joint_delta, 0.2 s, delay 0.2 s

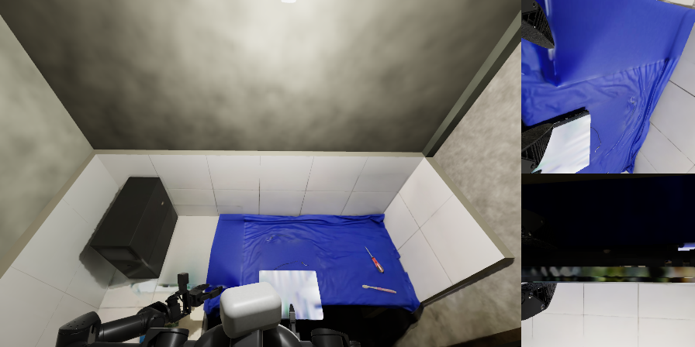R joints -7 -37 91 -92 0 54 -87, 262 -199 23, 100 0 -2, 2 0 100, 38. L joints 1 92 -53 -132 94 -12 5, 330 192 149, 58 -58 -58, -27 -80 53, 92. Camera -45 -29 1367, 70 0 -72, 1 -100 1

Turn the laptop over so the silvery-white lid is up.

R550521434544584475543532
